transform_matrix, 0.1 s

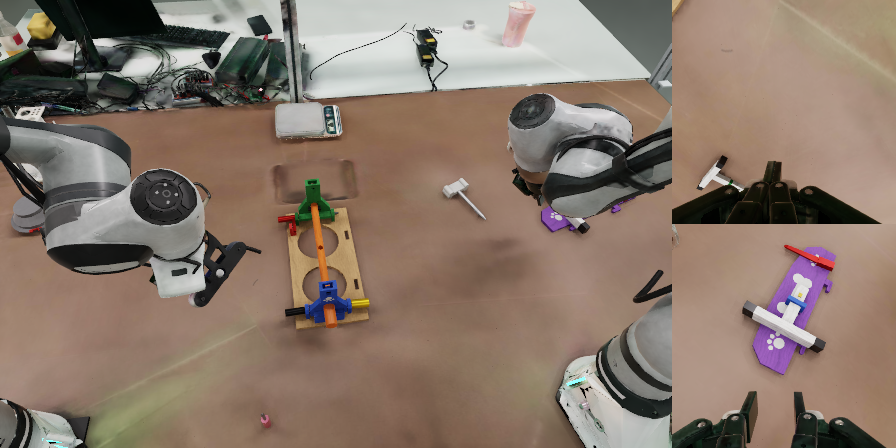R 381 -538 124, 15 -49 -86, -70 -66 26, 34. L 263 247 177, 34 25 -91, -81 57 -14, 1. Camera -202 3 857, 62 -6 -79, -10 -99 0
right matrix: 0.696 -0.701 0.153 0.381 -0.561 -0.665 -0.494 -0.538 0.448 0.258 -0.856 0.124; gripper: 0.034
left matrix: -0.484 -0.806 0.339 0.263 -0.779 0.574 0.253 0.247 -0.399 -0.141 -0.906 0.177; gripper: 0.001

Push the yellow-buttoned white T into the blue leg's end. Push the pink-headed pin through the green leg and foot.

right matrix: 0.534 -0.830 0.161 0.404 -0.687 -0.538 -0.489 -0.578 0.492 0.150 -0.858 0.128
left matrix: -0.485 -0.806 0.339 0.263 -0.779 0.574 0.253 0.247 -0.399 -0.142 -0.906 0.177; gripper: 0.000
